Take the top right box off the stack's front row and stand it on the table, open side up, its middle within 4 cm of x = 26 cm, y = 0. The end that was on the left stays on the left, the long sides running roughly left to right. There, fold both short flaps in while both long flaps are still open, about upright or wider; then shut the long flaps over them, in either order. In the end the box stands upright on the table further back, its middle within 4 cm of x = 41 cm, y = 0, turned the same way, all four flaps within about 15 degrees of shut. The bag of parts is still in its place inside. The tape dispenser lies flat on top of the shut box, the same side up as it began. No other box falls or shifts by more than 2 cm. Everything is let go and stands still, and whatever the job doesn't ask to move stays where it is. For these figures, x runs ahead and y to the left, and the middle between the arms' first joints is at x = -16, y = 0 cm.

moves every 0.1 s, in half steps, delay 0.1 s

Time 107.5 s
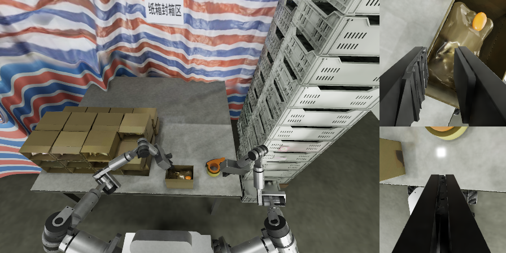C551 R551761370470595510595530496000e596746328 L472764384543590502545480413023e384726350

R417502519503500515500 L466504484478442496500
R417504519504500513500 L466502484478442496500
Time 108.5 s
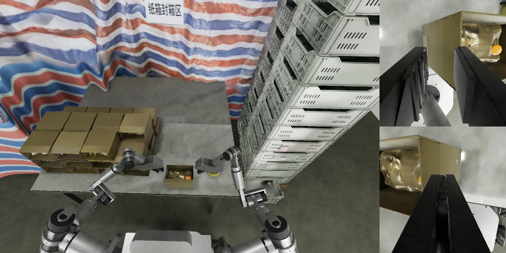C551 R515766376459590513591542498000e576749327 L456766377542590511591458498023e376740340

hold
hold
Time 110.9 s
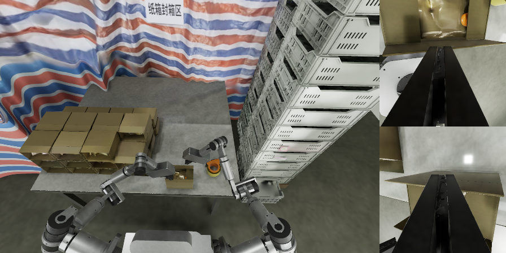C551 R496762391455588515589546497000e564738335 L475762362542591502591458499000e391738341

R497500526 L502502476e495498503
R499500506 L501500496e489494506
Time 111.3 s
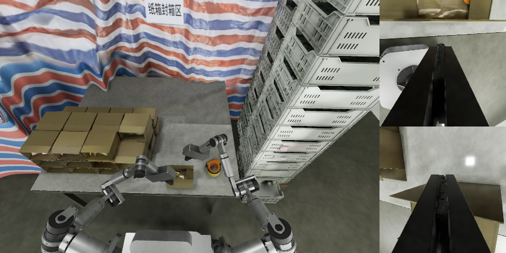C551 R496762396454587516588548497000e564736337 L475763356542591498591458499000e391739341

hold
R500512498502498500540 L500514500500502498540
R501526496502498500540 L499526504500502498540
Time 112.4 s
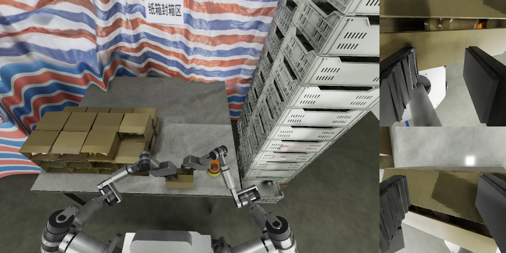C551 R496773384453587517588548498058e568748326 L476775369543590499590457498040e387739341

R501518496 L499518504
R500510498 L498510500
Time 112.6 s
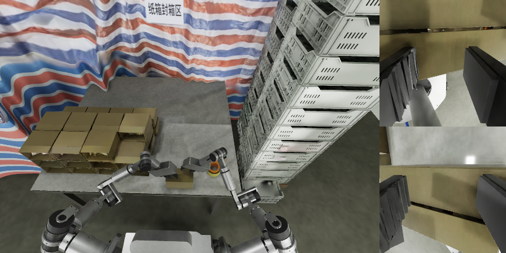C551 R496776383453586517588548498058e568750325 L476777370543590499590457498040e387739341

R504496499 L501494492
R511482498 L505484483504500501500
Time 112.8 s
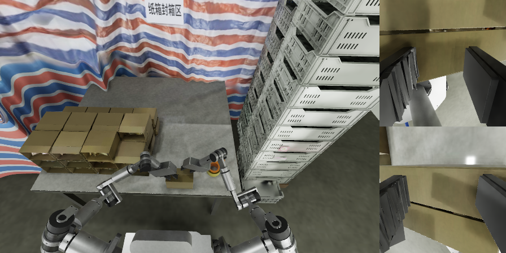C551 R496775383453586517588548498058e568750325 L476777370543590499590457498040e387740340

R522472502502496498500 L510488467519494508500
R530464502504492499500 L514492456532488512500
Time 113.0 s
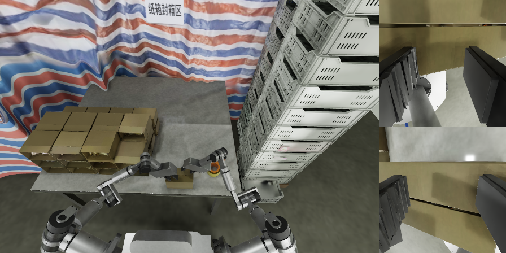C551 R498774382453587516588547499058e569749325 L477776367540591507592460498040e389740339

R541476510515480495500 L517498452542486514500
R546496513524470490500 L517504450548484517500e543504486
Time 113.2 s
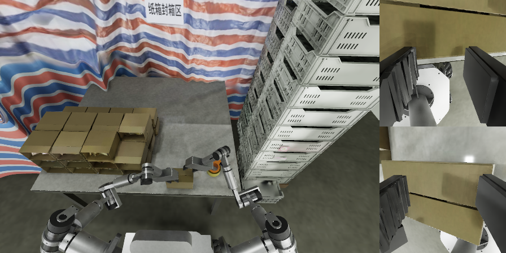C551 R500771383453587517588547505058e571749327 L478775363536591518593464498040e391742338

R548504513524470490500 L520524457538488513500e541502487
R551506511524468490500 L520542469530494512500
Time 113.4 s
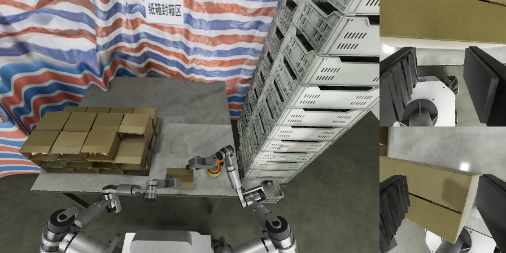C551 R506770384454587519588542520058e576749327 L480777358529589535595470498040e395742336

R553508512525466488500 L519568485515498507500
R552508514527468489500 L521592498
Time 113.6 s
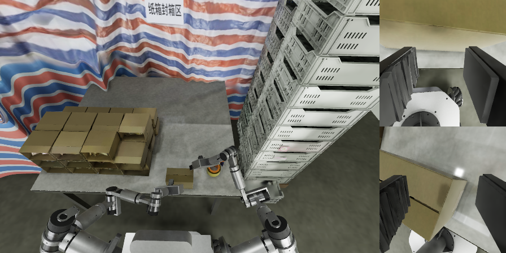C551 R511771386455586522586536536058e582749327 L483781356526586544596473497040e398744334

R552506514527468489500 L515588509
R553508512525466488500 L510576514e496500501
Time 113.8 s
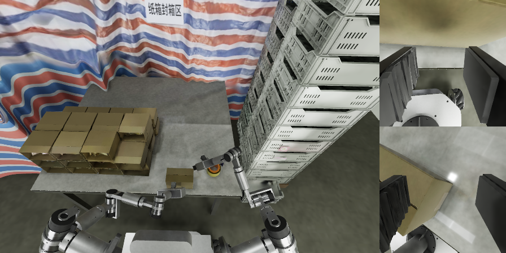C551 R516771387455586525582528550058e588749327 L485791356526586545596473497040e398746331

R553508512525468488500 L507546528e497486516
R553508512525468488500 L500520543
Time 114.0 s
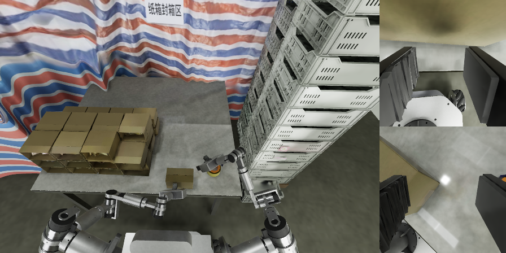C551 R522772389455585527575519563058e594749326 L486799358525586545596473497040e397746331

R549510511524470490500 L500506557
R549514511522472492500 L501502569
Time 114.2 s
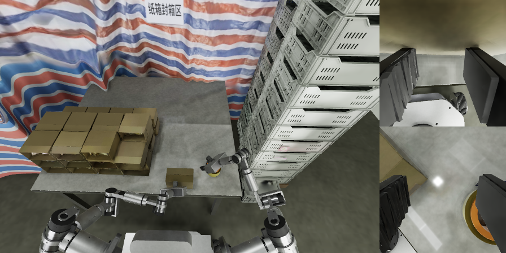C551 R527772390455584530567510574058e600749324 L486800362525586545596474496040e397744333

R543526508513482494500 L502500580
R535536507505494497500 L502498580
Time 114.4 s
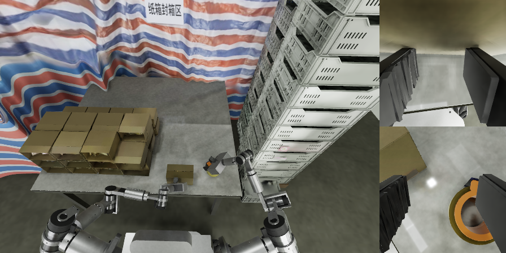C551 R532774391454583532559502580058e605749322 L487801370525586544596474496040e397742336

R530542503 L501498582
R528544505 L501498582
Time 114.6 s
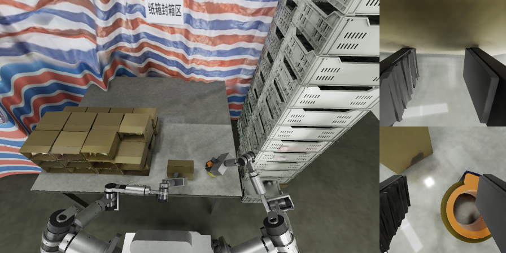C551 R535778392454583532558500582058e608750319 L487801379525586544596474496040e397739338

R528544505 L501498569
R526544503 L501500559
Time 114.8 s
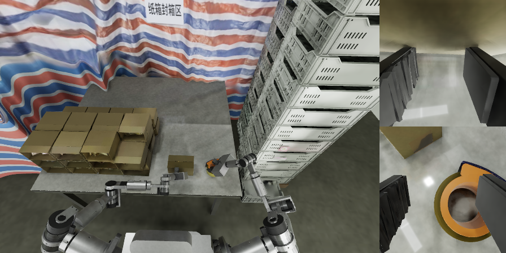C551 R539784392454583532558500582058e610751316 L487801389525586545596474497040e398736340

R518532501 L501500539e507476516
R512520500 L498498524e503480515
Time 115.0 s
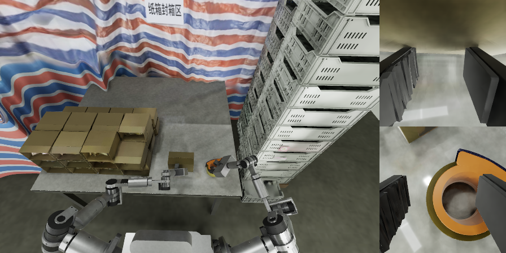C551 R541787393454583532558500582058e611752314 L487801393525586545596474497040e399735342

R506510501 L498500510
hold
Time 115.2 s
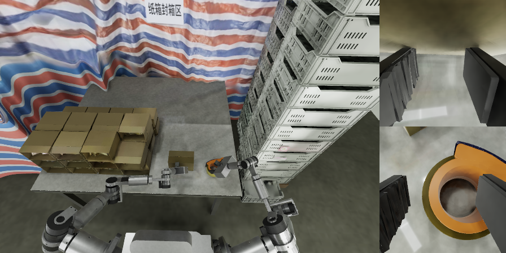C551 R542789393454583532558500582058e612752313 L488800395525586545596473497040e400733343

hold
hold
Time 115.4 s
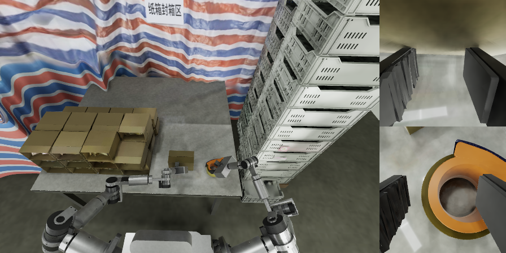C551 R542789393454583532558500582058e612752313 L488800395525586545596473497040e400733343

R496506497
R493512495
R491514492500502498500
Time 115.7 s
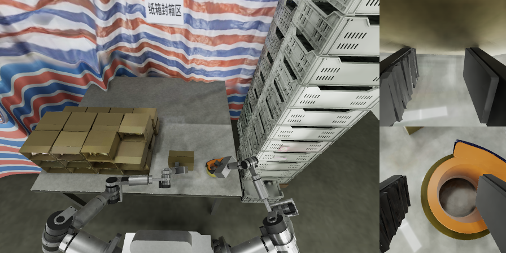C551 R542789393454583532558500581058e612753313 L488800395525586545596473497040e400733343

R491514492
R492514499
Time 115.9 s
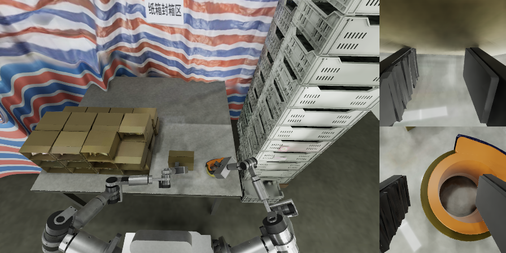C551 R541791392456583533559499581058e611753312 L488800395525586545596473497040e400733343

R493516503
R493518505
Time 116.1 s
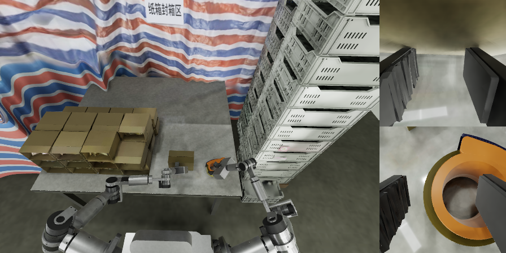C551 R540792392456583533559499581058e611754312 L488800395525586545596473497040e400733343

R493516505
R493516503
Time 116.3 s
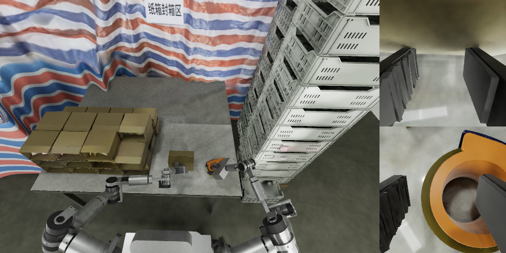C551 R539795393456583533559500581058e610754311 L488800395525586545596473497040e400733343

R493516503
R495512503
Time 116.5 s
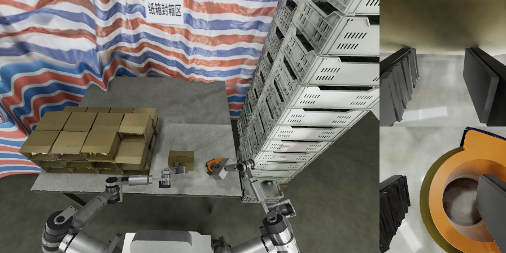C551 R539796393456583533559499581058e609754311 L488800395525586545596473497040e400733343

R498514502
R500518500
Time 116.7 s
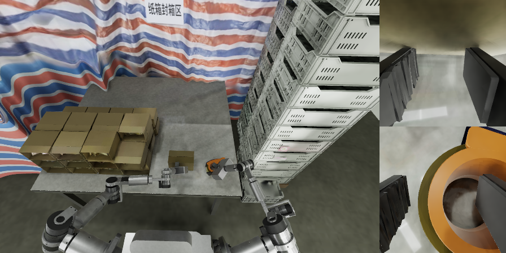C551 R538798394456583533559499581058e609755311 L488800395525586545596473497040e400733343

R500520498
R500518500
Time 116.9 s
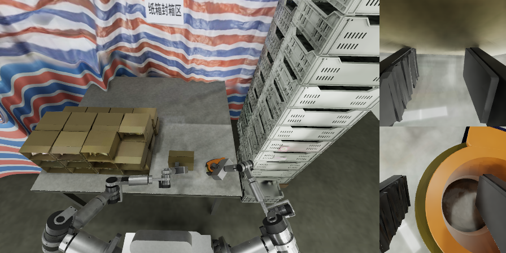C551 R538799394455583533559499581058e608755311 L488800395525586545596473497040e400733343

R500514500
R500506500
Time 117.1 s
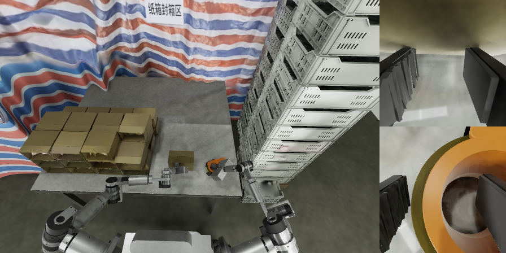C551 R538801394456583533559499581058e608755310 L488800395525586545596473497040e400733343

hold
hold
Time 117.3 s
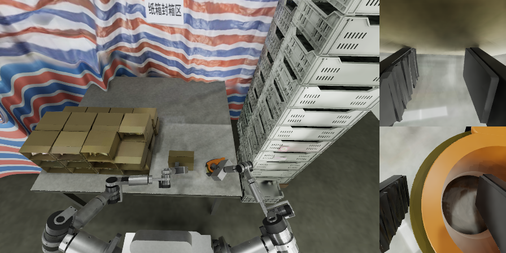C551 R538802394456583533559499581058e608756310 L488800395525586545596473497040e400733343

hold
R500500498500500500460 L495494485
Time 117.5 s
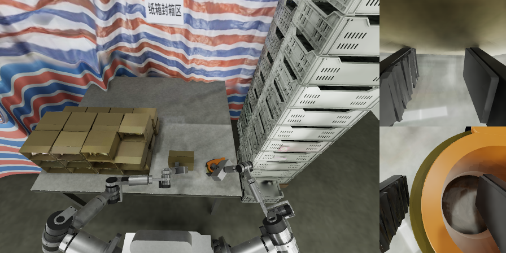C551 R538802394456583533559499581058e608756310 L488800395525586545596473497040e399733343

R500500500500500500460 L492490468
R500500500500500500468 L482480446
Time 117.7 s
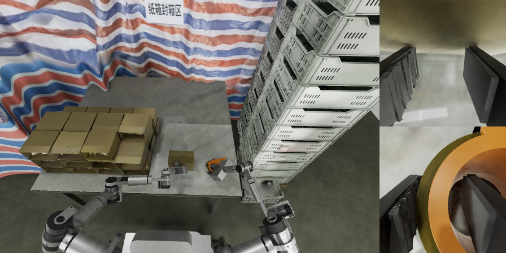C551 R538802393456583533559500581031e608756310 L487799392525586545596474497040e398733343

R500500500500500500470 L466472429
R500500500500500500470 L444464439
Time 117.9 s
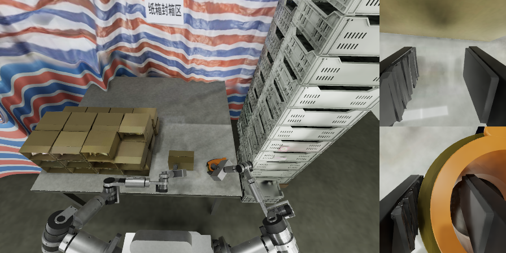C551 R538802393455583533559500581031e608756310 L484797386525586545596474497040e395735343

R500500500500500500470 L425460456
L415458464
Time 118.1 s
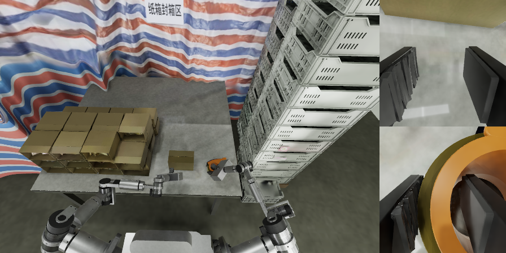C551 R538802393455583533559500581031e608756310 L477793380525586545597474496040e388736342

L410458467
L414456468
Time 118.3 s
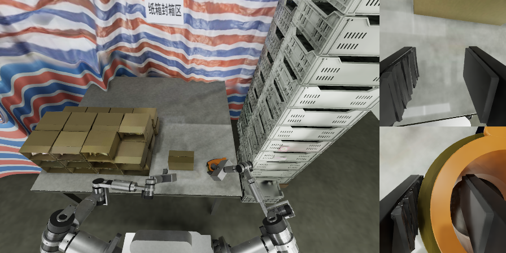C551 R538802393455583533559500581031e608756310 L468788376525586545597474496040e379736342

L416460470e431512479
L439470477e453518477
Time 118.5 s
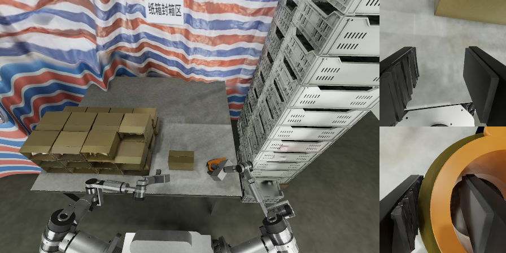C551 R538802393456583533559500581031e608756310 L456782372525586545597474497040e370737341

L462482485
L483492493
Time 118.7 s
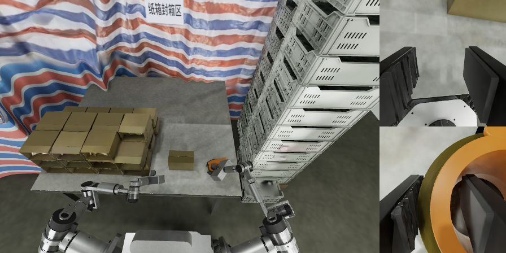C551 R538802393456583533559500581031e608756310 L452781371525586545596474497040e367738339

L496498499
hold
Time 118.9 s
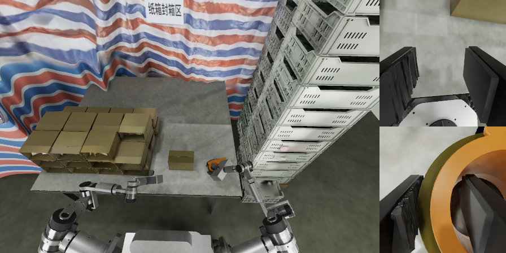C551 R538802393456583533559500581031e608756310 L451780371525586545596474497040e365738339

hold
R500490500
R500478500
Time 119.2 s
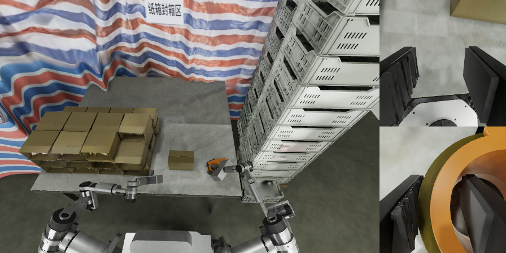C551 R538802393456583533559500581031e608756310 L451780371525586545596474497040e365738339

R491456502500502500490
R482436507500504500490
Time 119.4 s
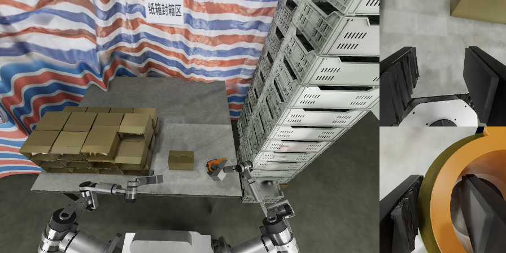C551 R537798392456584531560501580031e608755312 L451780371525586545596474497040e365738339

R463420513502510500490
R444412516502514500490
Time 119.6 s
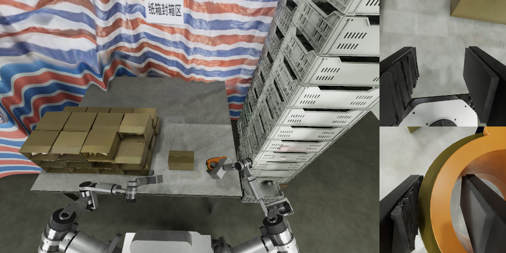C551 R535790394458584534563500577031e605753316 L451780371525586545596474497040e365738339

R434408518502516500490
R431408522502518500490
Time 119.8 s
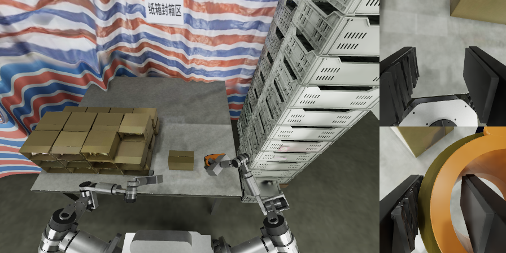C551 R528781396461584536568500573031e599751322 L451780371525586545596474497040e365738339

R423420522502518500490
R417432521502520500490
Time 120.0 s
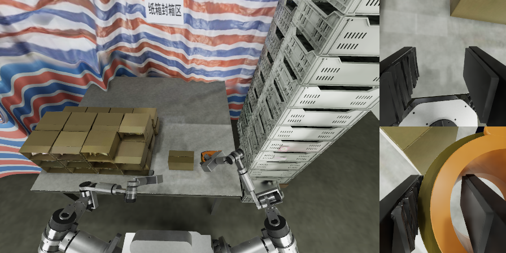C551 R520772399463584540574500568031e591748328 L451780371525586545596474497040e365738339

R402454525502522500490
R393478527502526498490
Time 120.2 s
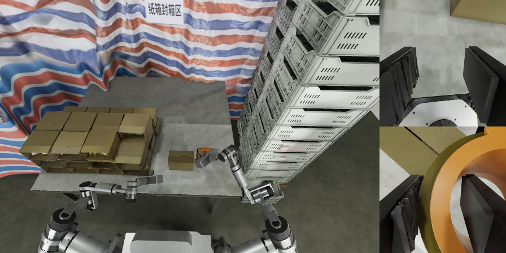C551 R513768400466584542578500562031e583745332 L451780371525586545596474497040e365738339

R387490526502528498490
R385492526502528498490e374462501
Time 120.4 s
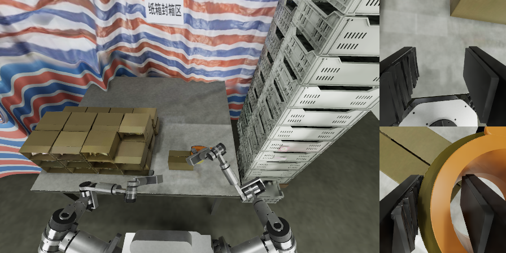C551 R502766404472584546585499553031e571742334 L451780371525586545596474497040e365738339

R392500521501526496490e377456494
R399506520500524498490
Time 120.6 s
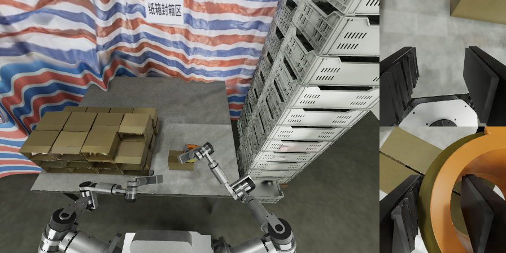C551 R487766407480584550591497541031e555736333 L451780371525586545596474497040e365738339

R420516514500514500490
R442528506498506500490
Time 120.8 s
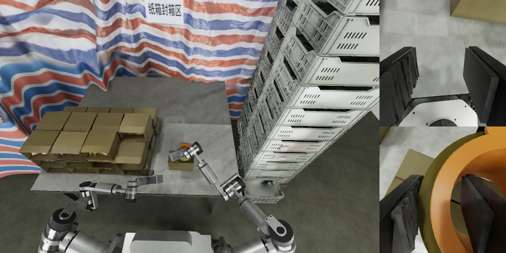C551 R481767410483583553593496536031e545733330 L451780371525586545596474497040e365738339

R460534495
R475530491
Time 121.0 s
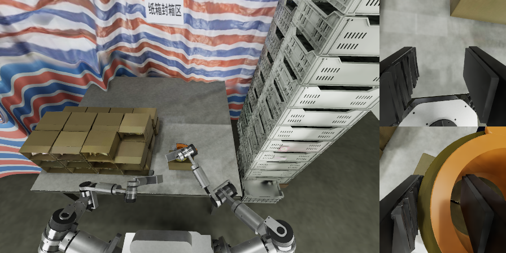C551 R474771409483584552594497535031e535732323 L451780371525586545596474497040e365738339

R492516501
R500508500
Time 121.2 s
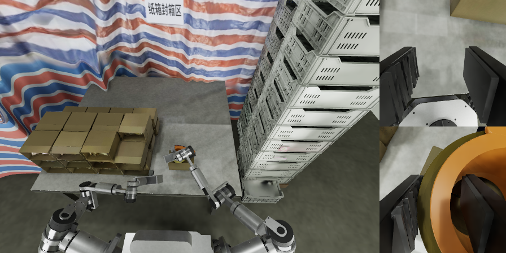C551 R473773409483584552593497535031e534732322 L451780371525586545596474497040e365738339

hold
hold
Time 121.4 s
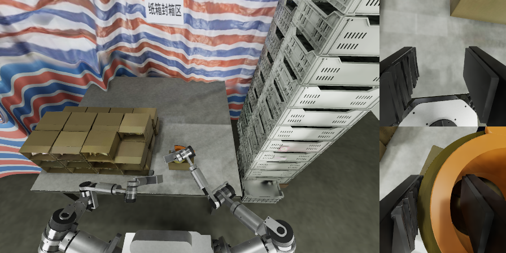C551 R473773409483584552594497535031e534732322 L451780371525586545596474497040e365738339

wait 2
R500500500500500500527
R500500500500500500527
